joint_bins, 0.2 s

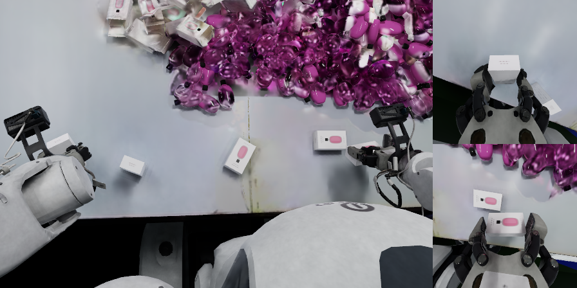R joints -12 -2 -28 -140 -10 48 23, 257 -271 87, 43 7 -90, 17 -99 1, 86. L joints 35 5 9 -128 -30 45 4, 246 423 73, 35 18 -92, 45 -89 0, 51. Camera 147 212 852, 15 -15 -98, -3 -99 14

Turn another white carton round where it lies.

117 124 121 127 131 138 86 177 136 135 136 122 154 116 146 103
